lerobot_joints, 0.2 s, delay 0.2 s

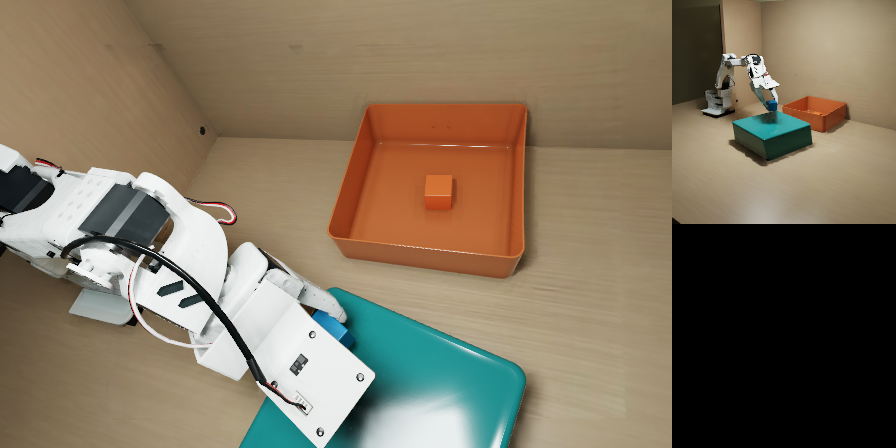R joints 9 23 -28 70 68, 300 -39 114, 45 -9 -89, -50 -85 -17, 30. Camera 403 -98 396, -33 46 -82, 94 25 -24
{"j1.pos": 8.6, "j2.pos": 22.7, "j3.pos": -28.4, "j4.pos": 69.6, "j5.pos": 68.2, "grip.pos": 26}

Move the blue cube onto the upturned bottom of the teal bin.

{"j1.pos": 9.5, "j2.pos": 24.5, "j3.pos": -22.5, "j4.pos": 62.2, "j5.pos": 68.1, "grip.pos": 0}
